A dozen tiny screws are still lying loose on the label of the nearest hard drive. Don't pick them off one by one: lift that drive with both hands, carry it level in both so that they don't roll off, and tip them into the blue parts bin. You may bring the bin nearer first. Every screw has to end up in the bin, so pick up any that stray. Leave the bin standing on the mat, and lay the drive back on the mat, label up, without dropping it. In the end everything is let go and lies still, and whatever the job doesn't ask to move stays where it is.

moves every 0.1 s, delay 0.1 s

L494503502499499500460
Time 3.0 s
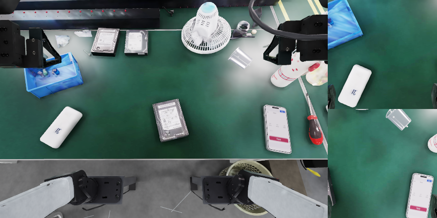C568 R567568306499589546600501501098 L432569306503590543600497499098

L489506505499498500460
L473514512497496499462
L460522518496494498483
L445532525495492497491
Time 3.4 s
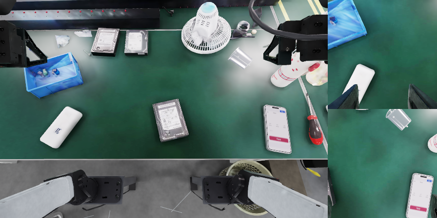C568 R567568306499589546600501501098 L425572308500591541600497505043

L438538531495492497500
L433541534495492497500
L431542535496492497500
L431540536497492498500
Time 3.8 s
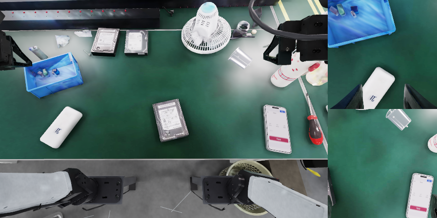C568 R567568306499589546600501501098 L406586315500595531598495517043

L431539536498491499500
L435542534498491499500
L437547531497490499500
L447548524496490499500
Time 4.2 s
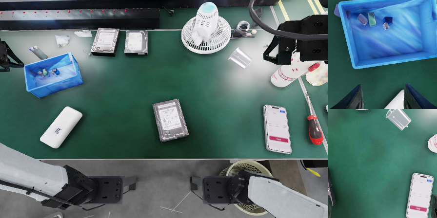C568 R567568306499589546600501501098 L384602326500597526596493528043

L455547519496490500500
L469541512496491500500
L478535508497492500500
L486525505498493500500
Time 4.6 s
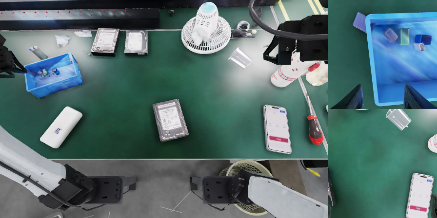C568 R567568306499589546600501501098 L372618332500598520593493536043

L490517503499494501500
L493509501499496501500
L495507499499497500500
L498508497498497499500
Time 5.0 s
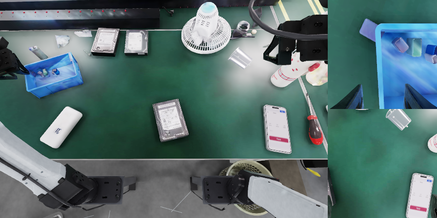C568 R567568306499589546600501501098 L369622334497598521592495539043

L499508496498498498500
L499508496498498498500
L500508495498498498500
L500507495498498498500
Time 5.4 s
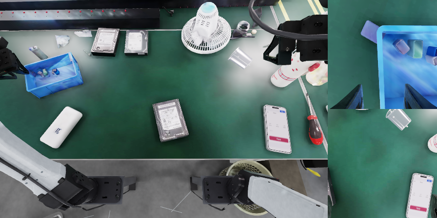C568 R567568306499589546600501501098 L369623334497598520592495539043

L500506496
L500504498
L501502499
hold
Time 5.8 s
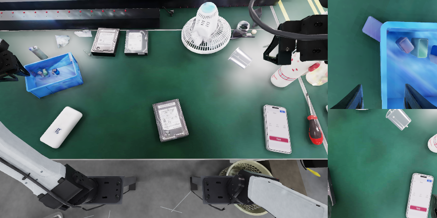C568 R567568306499589546600501501098 L369624333498598519591494541043

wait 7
L502510500
L504521501
L504530502
L501529506
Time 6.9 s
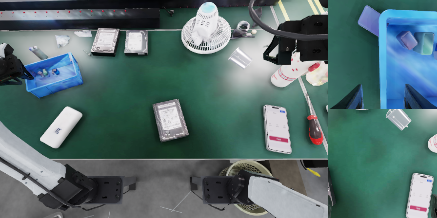C568 R567568306499589546600501501098 L370629331500599516591493541043

L496517509504500503500
L494511510504501504483
L495509510503501503483
L496507508502501502465
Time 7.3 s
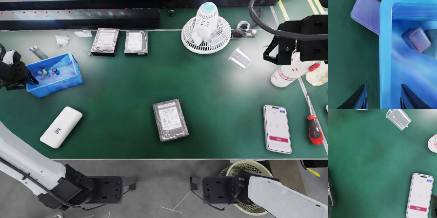C568 R567568306499589546600501501098 L370635331500599517591493542031

L498506506502501502473
L499505505501501502490
L499504504
L499504504
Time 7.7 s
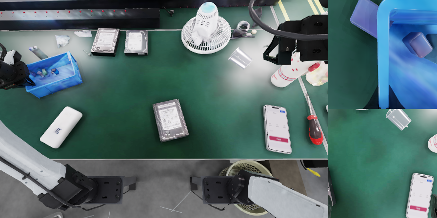C568 R567568306499589546600501501098 L370636331499598518591494542004

L499504504
L499504504
L499503504
L499498504
L499492504
L499485504
L499478504
L499475504
L498473506503500501497
